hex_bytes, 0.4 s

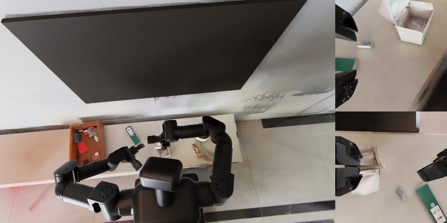R -56 1264 266, -20 98 -4, -9 2 100, 5. L -236 1314 250, 23 92 32, -73 38 -57, 57. Camera 1456, -1 92 40, 100 1 0

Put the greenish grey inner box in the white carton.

72F80086181575D645FFF74F81A8035808BA8487B1
